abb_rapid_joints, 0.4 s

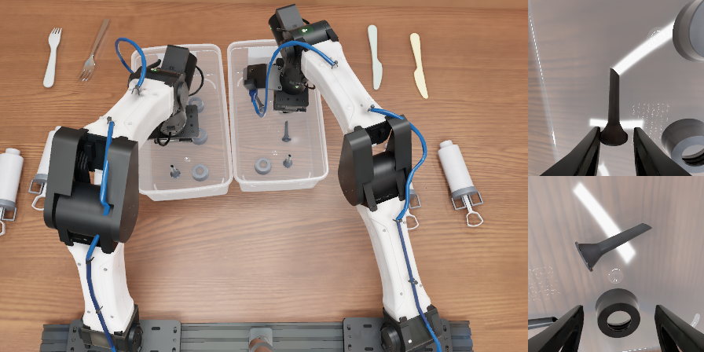R joints 22 151 137 -69 -3 -69, 495 -50 20, 9 10 -99, 100 -1 9, 57. L joints -11 122 85 -48 -6 -16, 406 185 17, 10 9 -99, 9 -99 -8, 27. Camera 22 35 892, 32 -4 -95, -1 -100 4
T_ROB_R: MoveAbsJ [22.0,151.0,136.9,-68.8,-3.4,-69.0], vmax, fine, tool0;
T_ROB_R: g_MoveTo 57.3;
T_ROB_L: MoveAbsJ [-11.0,122.0,84.6,-48.0,-6.1,-16.4], vmax, fine, tool0;
T_ROB_L: g_MoveTo 26.7;

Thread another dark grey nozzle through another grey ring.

T_ROB_R: MoveAbsJ [22.0,151.1,137.1,-68.9,-3.4,-69.0], vmax, fine, tool0;
T_ROB_R: g_MoveTo 36.8;
T_ROB_L: MoveAbsJ [-11.2,122.3,84.0,-47.5,-6.7,-16.5], vmax, fine, tool0;
T_ROB_L: g_MoveTo 11.3;
